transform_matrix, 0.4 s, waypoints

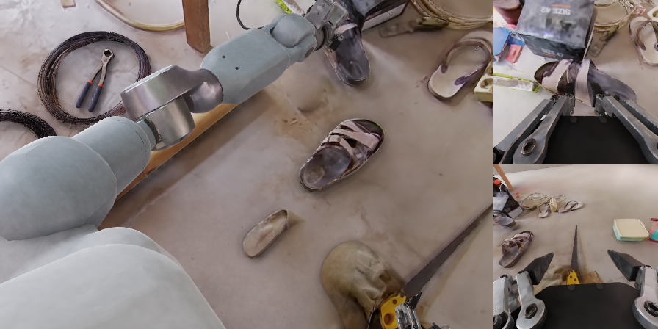R 418 -209 229, 81 12 -58, 14 -99 0, 101. L 716 418 110, 68 11 -73, 16 -99 0, 21. Camera 118 12 1202, 18 23 -96, 80 -60 0
right matrix: 0.572 0.141 0.808 0.418 0.079 -0.990 0.117 -0.209 0.817 -0.003 -0.577 0.229; gripper: 0.101
left matrix: 0.720 0.159 0.676 0.716 0.118 -0.987 0.107 0.418 0.684 0.002 -0.729 0.110; gripper: 0.021

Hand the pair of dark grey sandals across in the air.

right matrix: 0.572 0.141 0.808 0.418 0.079 -0.990 0.117 -0.206 0.817 -0.003 -0.577 0.228
left matrix: 0.717 0.004 0.698 0.705 0.009 -1.000 -0.003 0.371 0.698 0.008 -0.717 0.178; gripper: 0.000
